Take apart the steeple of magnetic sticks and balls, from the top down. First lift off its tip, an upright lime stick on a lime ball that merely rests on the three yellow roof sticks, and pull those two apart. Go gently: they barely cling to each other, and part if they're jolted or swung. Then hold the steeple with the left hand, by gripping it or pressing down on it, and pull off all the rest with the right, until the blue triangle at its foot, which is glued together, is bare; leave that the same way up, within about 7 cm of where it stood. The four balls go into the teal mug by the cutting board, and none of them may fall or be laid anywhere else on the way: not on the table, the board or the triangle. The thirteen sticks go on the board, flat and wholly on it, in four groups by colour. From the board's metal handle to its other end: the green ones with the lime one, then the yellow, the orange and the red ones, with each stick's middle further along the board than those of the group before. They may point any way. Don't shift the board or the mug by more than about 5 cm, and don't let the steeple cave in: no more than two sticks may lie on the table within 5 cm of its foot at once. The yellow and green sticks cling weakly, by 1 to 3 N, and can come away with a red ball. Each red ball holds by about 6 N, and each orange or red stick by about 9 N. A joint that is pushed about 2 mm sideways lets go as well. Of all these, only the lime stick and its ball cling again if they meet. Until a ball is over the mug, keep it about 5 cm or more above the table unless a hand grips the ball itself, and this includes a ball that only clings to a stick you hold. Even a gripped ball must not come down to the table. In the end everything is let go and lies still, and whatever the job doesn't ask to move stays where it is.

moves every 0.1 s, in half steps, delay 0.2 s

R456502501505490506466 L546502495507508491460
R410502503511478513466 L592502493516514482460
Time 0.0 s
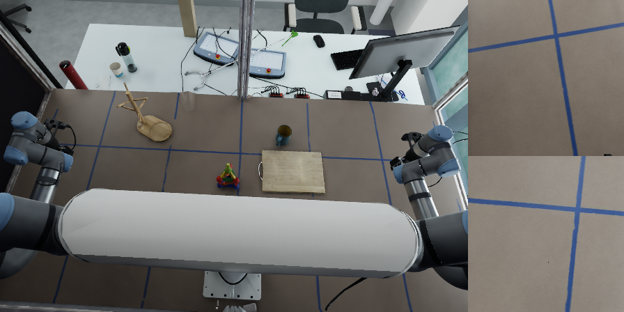C564 R700825392497600494600503505088 L296813404495600500598505480088

R358504505518466520466 L643504487525522471460
R320504506523458524490 L681504483531528465490
R289504505525450530481 L711504480536532458467
R271504505527446531500 L729504477538536456483
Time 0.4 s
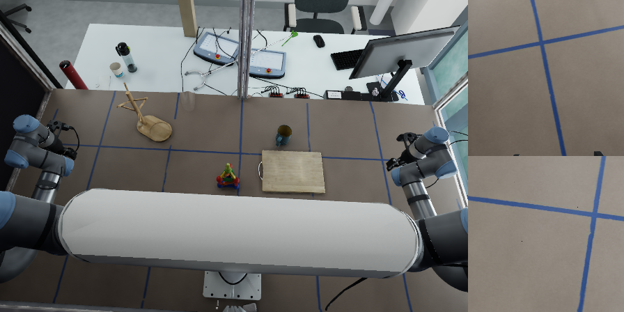C564 R692825393494600498599507512064 L305813404501600506597500476066

R259504503528444533500 L741504473539538454492
R253504501528442533500 L746502471541540452492
R249504502530442533500 L750502468541540450500
R249504502530440535500 L748502467541540450500
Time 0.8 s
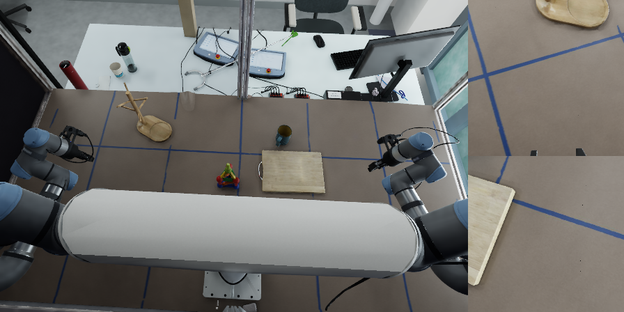C564 R666826394481598506593516534054 L331814402520596520591489461041

R247504502530440535500 L748502467541540450500
R247504502530440535500 L748502467541538448500
R249506502530440535500 L750500468541538448500
R249504502530440535500 L750500468541538448500
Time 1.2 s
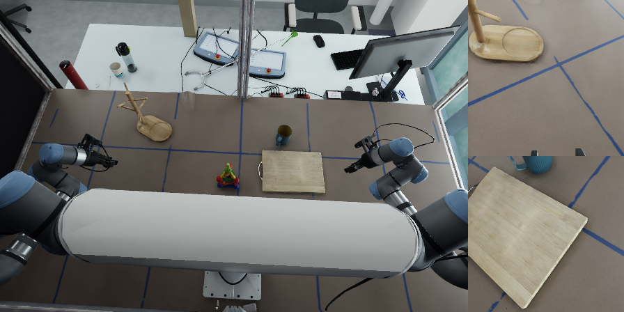C564 R636826395466593511578522558054 L361815399542585531580481444040

R249504502530442535500 L750500468541538448500
R249504502530442535500 L750500468541538448500
R249504500530442535500 L748500469541538450500
R249504500530442535500 L748500469541538450500
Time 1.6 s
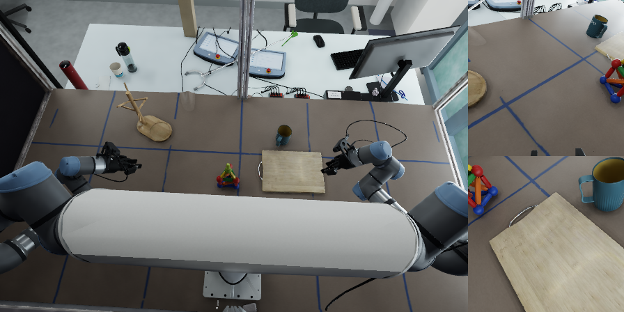C564 R606827395450586512558523578054 L390815396564568536565477428040

R249504500530440535500 L748500471543538449500
R249504500530440533500 L747500473543538449500
R251504501530440533500 L747500477543538449500
R251504501530442533500 L747498481543538449500
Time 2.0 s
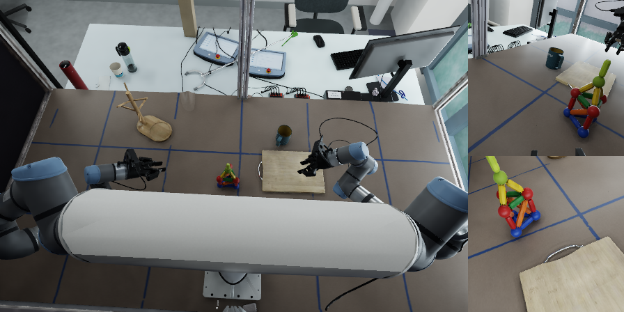C564 R576828396435576508534519592054 L420815393582547534547479414040

R263504500528444533500 L742498487541538452500
R275504499527448531500 L737496494539538454500
R311502497523456526500 L711496498536534458500
R343502498518462522500 L687496503532530463500
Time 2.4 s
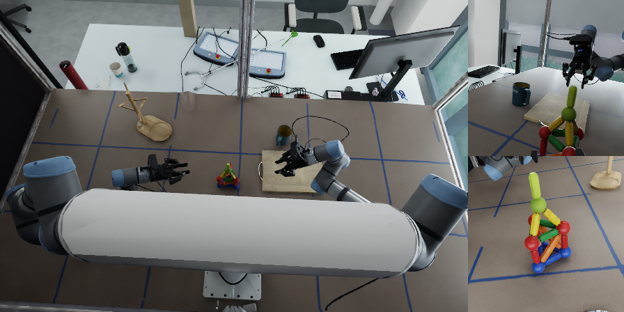C564 R547828396425566499508511599054 L450816391594523526529487405040

R387500497514474515500 L641496502525522471500
R423500498509482511500 L603496502518516480500
R453500497507488505500 L564496501511510487500
R474500499502494504500 L538498500507506493500
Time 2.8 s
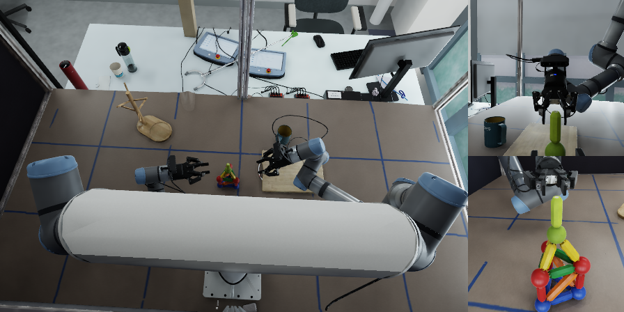C564 R527829396420559492492502600054 L472815391599505515515497401040

R486500497 L520500498504504496500
R492500499 L510500499
R496500498 L506500497
R496500498
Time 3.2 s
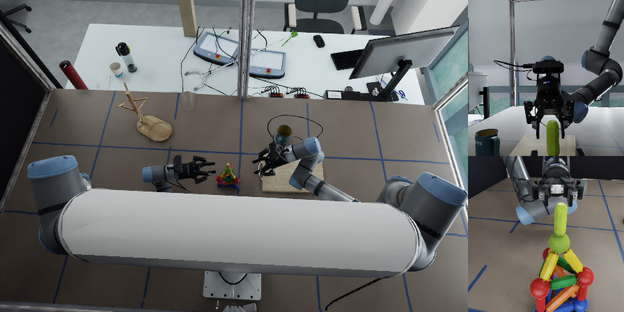C564 R523829396419557490488500599054 L478815391599501512512500401040

hold
hold
hold
hold
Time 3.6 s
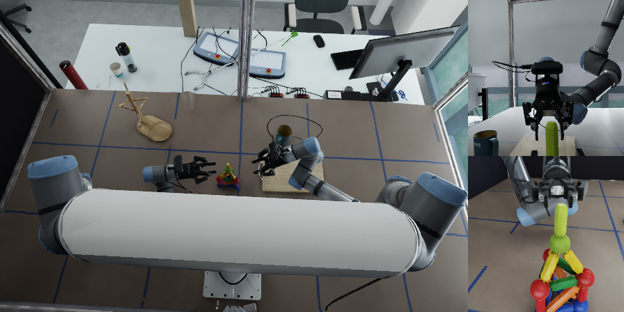C564 R523829396419557490488500599054 L479815391599500512512500401040

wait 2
L529498507
L560498512
L576498514
L584498516
L574498513
L566498511
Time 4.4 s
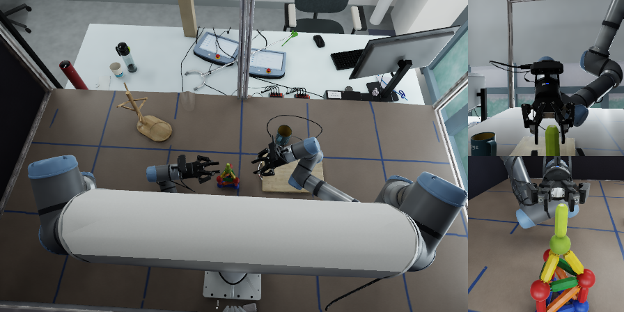C564 R522829396419557490488500599054 L484815392599500511511500401040

L549500507
L535500506
L522500504
L512500503
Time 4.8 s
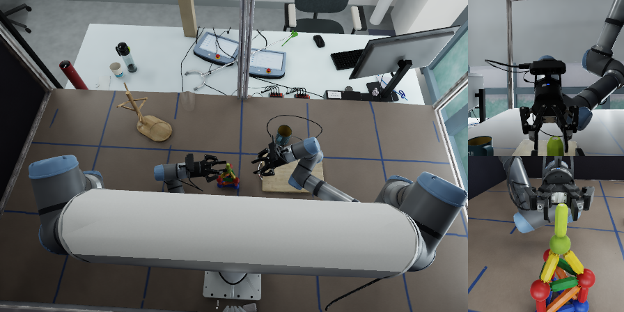C564 R522829396419557490488501599054 L492815393599500511511500401040

L506500503
L504500502
hold
hold
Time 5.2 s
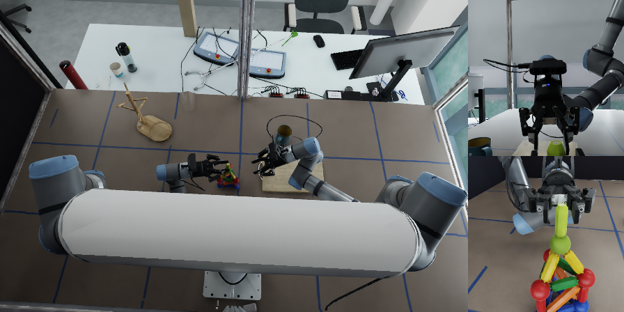C564 R522829396419557490488501599054 L494814393599500511511500401040

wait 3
L500500500500500500460
L500500500500500500460
L500500500500500500460
hold
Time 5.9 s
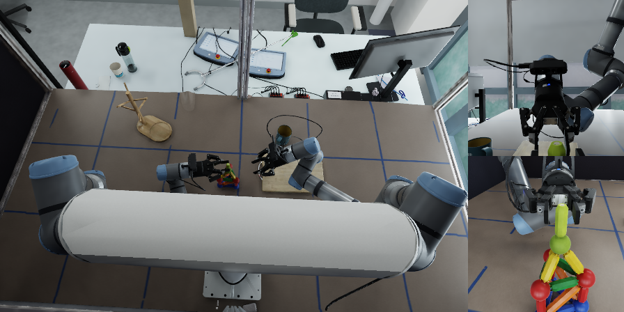C564 R522829396419557490488500599054 L494814393599500512512500401040

L500500500500500500475
L500500500500500500483
L500500500500500500483
L500500500500500500483
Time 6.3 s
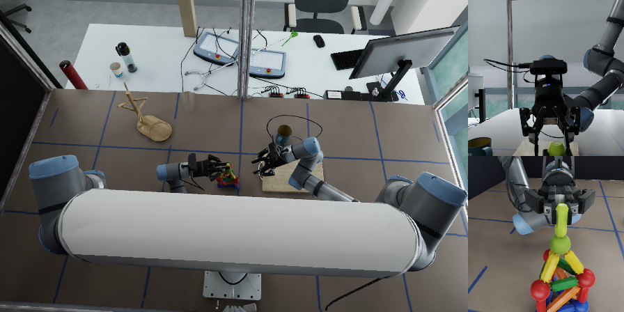C564 R522829396419557490488500599054 L494814394599500512512500401018

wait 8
L500494500
L500488500
L500478500
L498468500
L498462500
L496456502
L496458502
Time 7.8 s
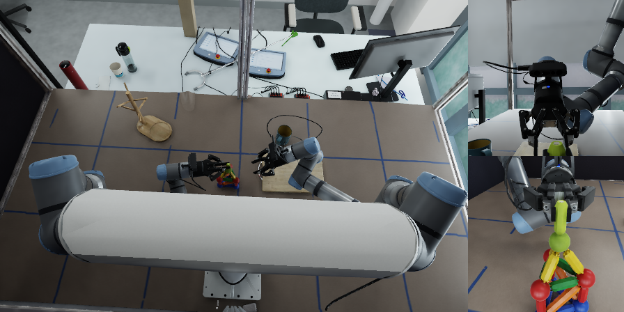C564 R522829396419557490488500599054 L495813393599500512512500401018

L496460502
L498470502
L498476502
L498484502
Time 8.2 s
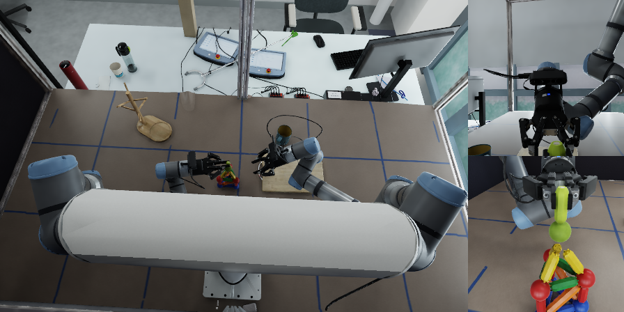C564 R522829396419557490488500599054 L494807393599500512512500401018

L498490502
L498494502
L498496502
L498498502
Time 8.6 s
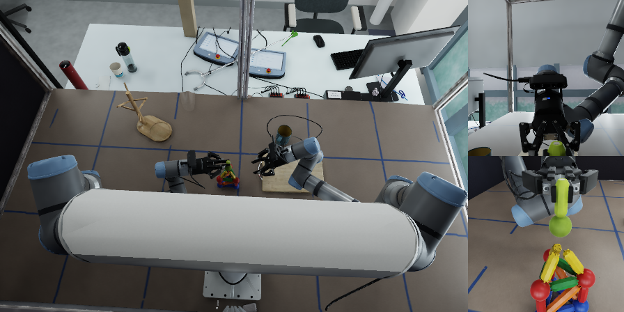C564 R522829396419557490488500599054 L495806393599500512512500401018

L498498500
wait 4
R472482497
R443466494
R415448493
R396438487
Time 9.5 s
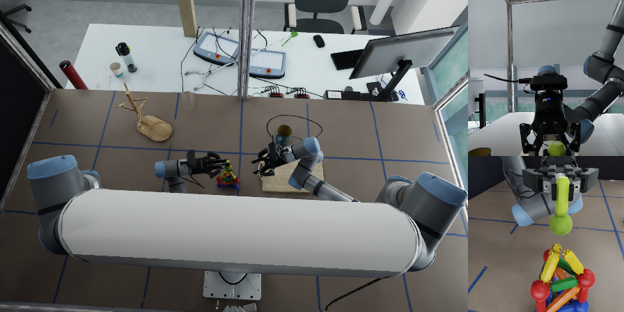C564 R522828396419557490488500599054 L494805393599500512512500401018

R388440485
R388444485
R394460485
R400474484
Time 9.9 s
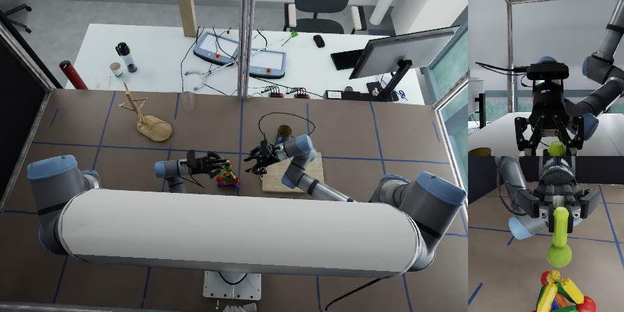C564 R511822396419557490488500599054 L494805393599500512512500401018

R412490485
R422500488
R436508488
R449512491
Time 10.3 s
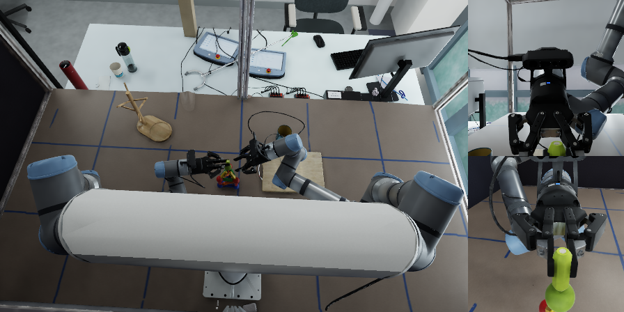C564 R499818394418557490488500599054 L494805393599500512512500401018

R461512492
R471510493
R481508494
R487506495
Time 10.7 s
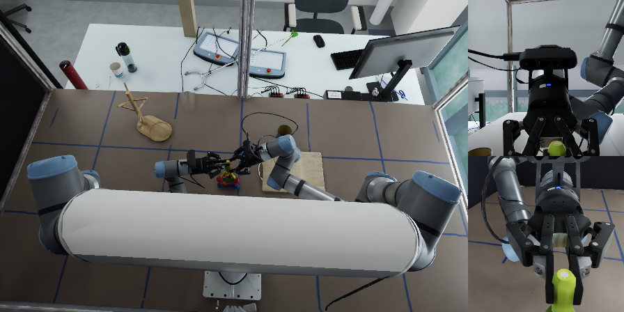C564 R493818394418557490488500599054 L494806393599500512512500401018

R493504495
R496504496
R498502496
hold
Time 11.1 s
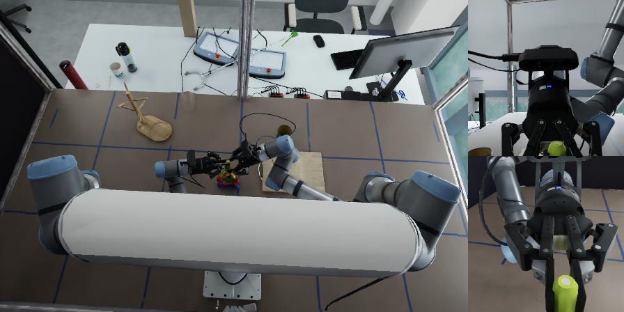C564 R491819393418557490488500599054 L494806393599500512512500401018

hold
hold
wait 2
R500500500502500500460
R500498500502500500460
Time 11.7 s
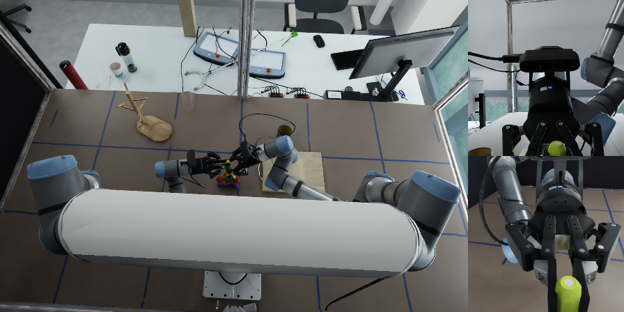C564 R491819393419557490488501599054 L494806393599500512512500401018

R500498500502500500460
hold
R502500500500500500462
R500502500500500500466
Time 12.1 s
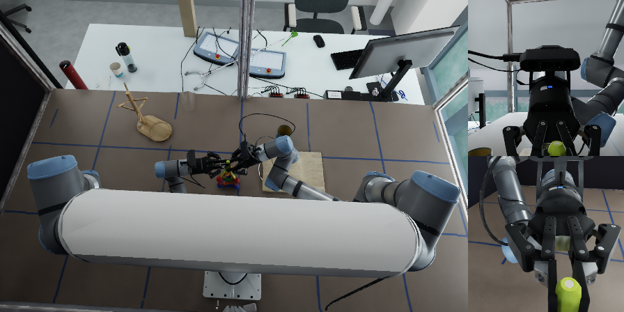C564 R491819393419557490488500599036 L494806393599500512512500401018

R500502500500500500466
R500502500500500500466
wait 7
R500498500
hold
hold
R544502516501500488490 L506478499500500504490
R585506529502500476490 L514456501501500508490
R625510562504500463490 L544458498500500524490
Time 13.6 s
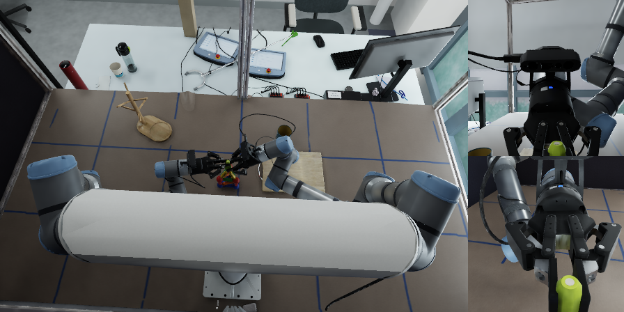C564 R491819393419558490488500599033 L494806393599500512512500401018

R650510589505500455490 L570470497502500538490
R665512618507500449490 L614498494502500562490
R671512637506500445490 L648524491502500580490
R677510653506500443490 L672550488504502596490
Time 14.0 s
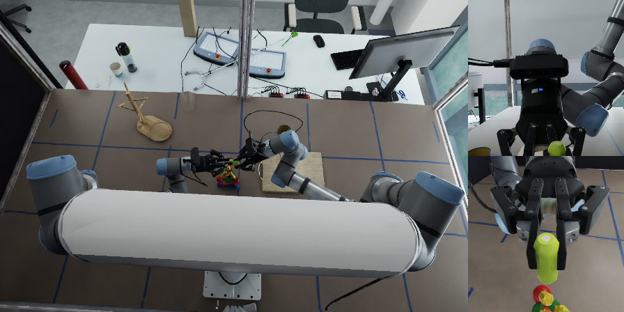C564 R503821399427568491488500599033 L499802393599508512512502401018

R679510661506500441490 L683568485503502606490
R682512664506500441490 L677594482504504614490
R680512667506500439490 L671614480502504620490
R680522665506500439490 L655644480503504624490
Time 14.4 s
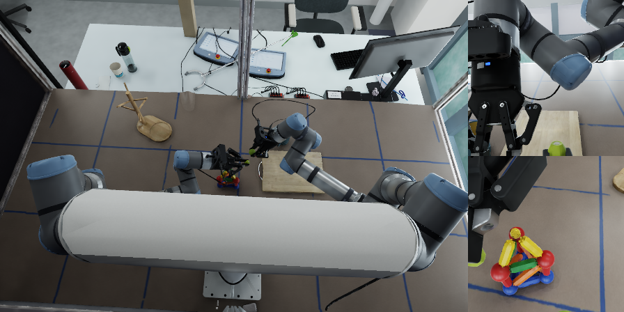C564 R524823417445584494488500599033 L519807393590543512510507401018

R682532664508500437490 L641668482503504628490
R677544657508500439490 L623688481503504630490
R672552649508500441490 L605700483503504630490
R652556629507500447490 L583688483503504612490
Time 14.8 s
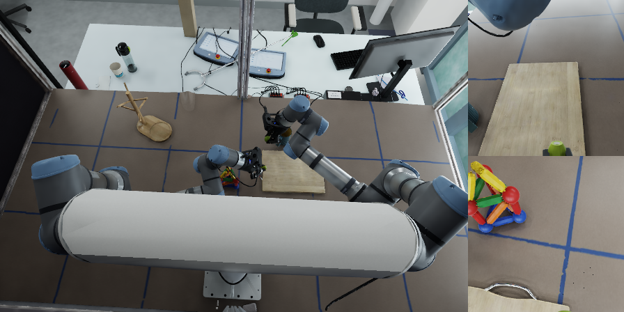C564 R545827436468595496488500599033 L538822392561578513505512401018

R634556613505500453490 L565672483502504596490
R603546584504500463490 L543644486501504570490
R575536561503500474490 L529622489501502548490
R548522539502500484490 L515594492501502530490
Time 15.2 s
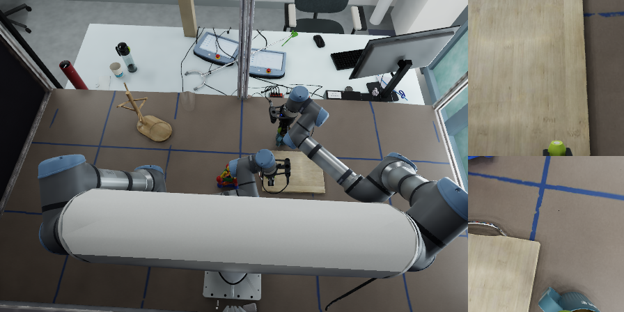C564 R563834452490600499488500599033 L549846391517598513498514401018

R529510523501500490490 L510576495502500516490
R516504514 L506554497501500508490
R509500509 L504538498
R505498508 L502524498
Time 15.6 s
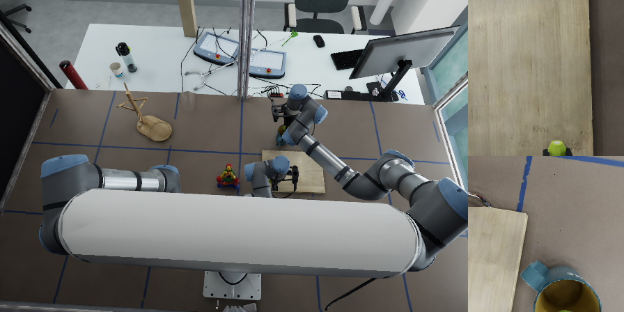C564 R570837457499600500488500599033 L552859390502599513495514401018

R503496506 L502514498
R502496504 L502508498
R500496504 L502504498
hold
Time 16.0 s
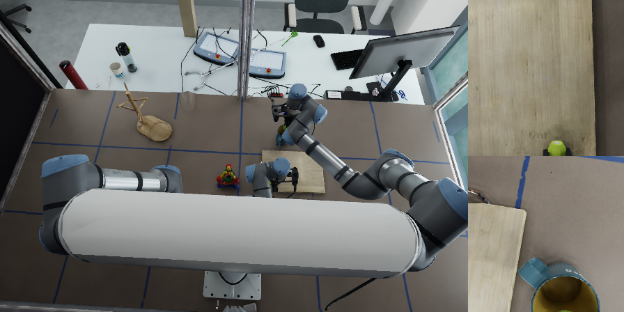C564 R571838458500600500488500599033 L552863390501599514495514401018

hold
hold
hold
hold
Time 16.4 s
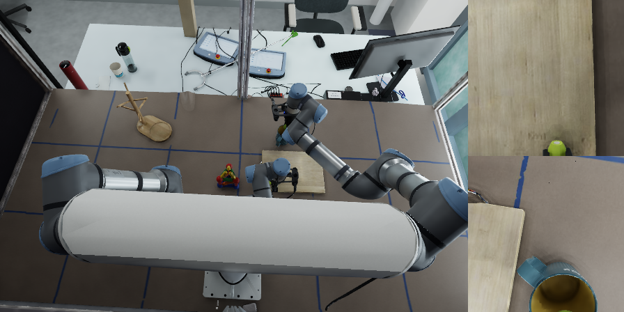C564 R571837459500600500488500599033 L552863389501599514495514401018

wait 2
R498526500 L500498500500500500519
R498548502 L500498500500500500519
R498562502 L494466499500500498519
R496568500 L488432497500500498519
R496562498 L461410488501496490510
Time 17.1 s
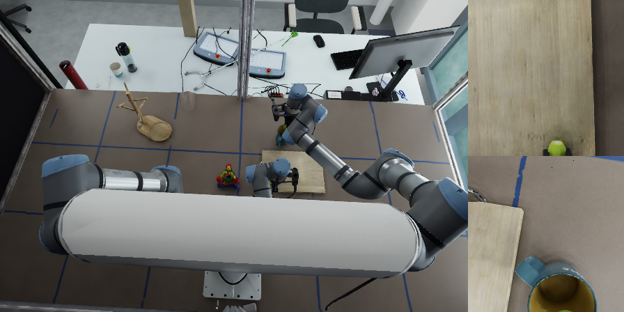C564 R572839459500600500488500599033 L552863389501599514495514401021

R496558498 L430400483500492484500
R496546498 L392398471501486472500
R496536498 L363398460502482464500
R496526496 L336402452504478457500
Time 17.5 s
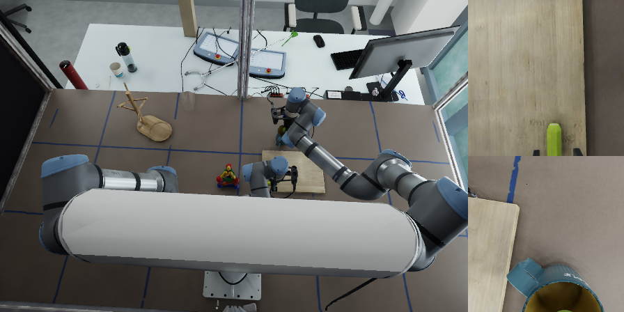C564 R571846459500600500488500599033 L549854388504599514497514401036

R496516496 L318404448503476451500
R496510496 L304414448503474449500
R496506496 L296422449503474447500
R498504498 L288440449503472447500
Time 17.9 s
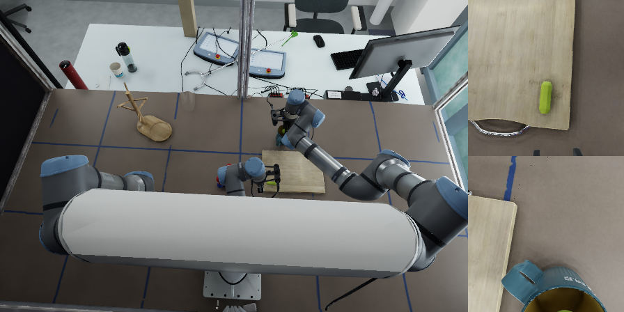C564 R571850459500600500488500599033 L532842382519597516507515401036

R498504498 L286454450503474447500
R498504498 L282474454503472447500
L281488458504474445500
L297520479504472443500
